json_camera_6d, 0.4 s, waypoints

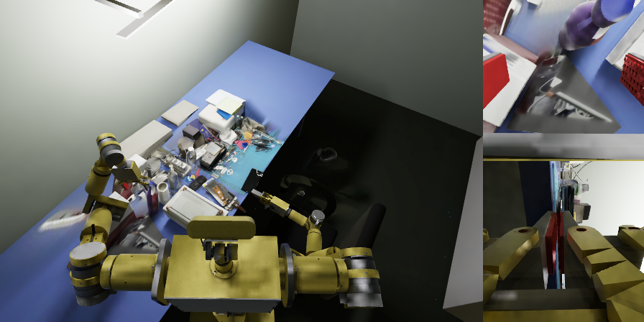R 71 172 1476, -83 -46 30, 1 -57 -82, 3. L -476 127 1232, 0 57 82, 100 1 0, 83. Camera 1312, 1 -57 -82
{"right": {"position": [0.071, 0.172, 1.476], "rotation": [-0.553, 0.683, -0.478, 0.013, -0.566, -0.824], "gripper": 0.003}, "left": {"position": [-0.476, 0.127, 1.232], "rotation": [0.004, -0.824, 0.567, 1.000, 0.006, 0.001], "gripper": 0.083}}

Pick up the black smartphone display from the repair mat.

{"right": {"position": [0.075, 0.166, 1.467], "rotation": [-0.553, 0.683, -0.478, 0.013, -0.566, -0.824], "gripper": 0.000}, "left": {"position": [-0.476, 0.127, 1.232], "rotation": [0.004, -0.823, 0.567, 1.000, 0.006, 0.002], "gripper": 0.083}}
